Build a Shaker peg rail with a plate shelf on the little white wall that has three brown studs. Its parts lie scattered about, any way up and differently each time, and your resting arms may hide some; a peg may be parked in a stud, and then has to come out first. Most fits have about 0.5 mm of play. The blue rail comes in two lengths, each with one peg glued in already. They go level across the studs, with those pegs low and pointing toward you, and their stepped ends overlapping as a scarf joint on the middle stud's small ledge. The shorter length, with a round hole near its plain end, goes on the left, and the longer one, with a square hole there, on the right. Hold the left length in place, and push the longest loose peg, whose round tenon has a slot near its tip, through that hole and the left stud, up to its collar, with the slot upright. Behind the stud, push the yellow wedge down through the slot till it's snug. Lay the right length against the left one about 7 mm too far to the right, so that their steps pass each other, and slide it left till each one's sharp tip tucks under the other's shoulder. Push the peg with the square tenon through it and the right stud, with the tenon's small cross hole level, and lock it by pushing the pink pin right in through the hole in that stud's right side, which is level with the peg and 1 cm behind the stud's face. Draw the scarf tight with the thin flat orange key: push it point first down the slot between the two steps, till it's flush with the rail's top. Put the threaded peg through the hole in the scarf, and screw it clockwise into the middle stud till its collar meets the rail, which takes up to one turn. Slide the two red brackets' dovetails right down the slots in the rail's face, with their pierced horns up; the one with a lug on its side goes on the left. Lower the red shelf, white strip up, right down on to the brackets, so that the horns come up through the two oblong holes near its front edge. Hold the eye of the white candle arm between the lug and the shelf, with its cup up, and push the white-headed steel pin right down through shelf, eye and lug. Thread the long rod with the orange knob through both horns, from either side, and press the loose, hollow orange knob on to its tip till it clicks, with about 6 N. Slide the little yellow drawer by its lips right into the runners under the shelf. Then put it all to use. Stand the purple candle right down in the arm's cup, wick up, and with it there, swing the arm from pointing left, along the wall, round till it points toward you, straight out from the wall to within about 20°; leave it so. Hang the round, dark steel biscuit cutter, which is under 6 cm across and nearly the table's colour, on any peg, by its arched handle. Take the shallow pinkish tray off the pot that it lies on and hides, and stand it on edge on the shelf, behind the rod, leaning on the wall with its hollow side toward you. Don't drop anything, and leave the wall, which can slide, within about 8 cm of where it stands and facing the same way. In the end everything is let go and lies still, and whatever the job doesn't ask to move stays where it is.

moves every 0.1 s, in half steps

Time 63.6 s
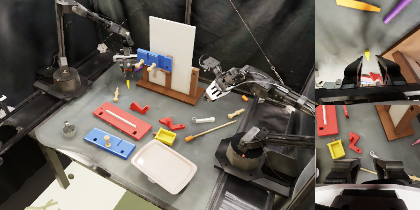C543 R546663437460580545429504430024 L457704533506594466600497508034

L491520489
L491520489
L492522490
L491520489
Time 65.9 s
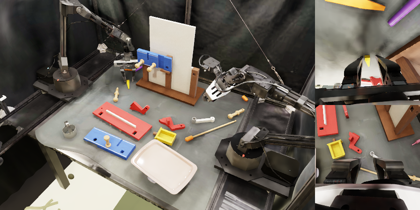C543 R546663437460580545429504430024 L457710532506594466600497507027

L497500500500500500466
L497500500500500500479
L499500499500500500485
L499500499500500500485
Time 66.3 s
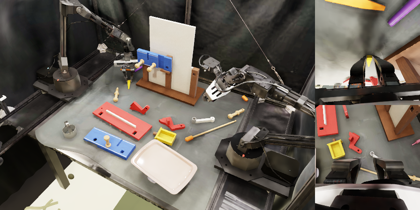C543 R546663437460580545429504430024 L457710532506594466600497507016

L499500499500500500485
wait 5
L497486500
L497470500499500501490
L496454502
L496448507500500497490
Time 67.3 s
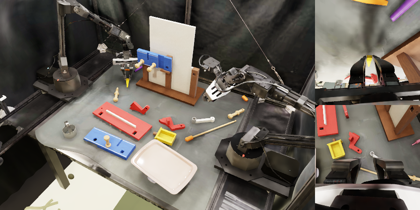C543 R546663437460580545429504430024 L456706531504594465600498507016

L487446521499498486490
L475450531497494476490
L461440540502500462490
L458428543507506450490
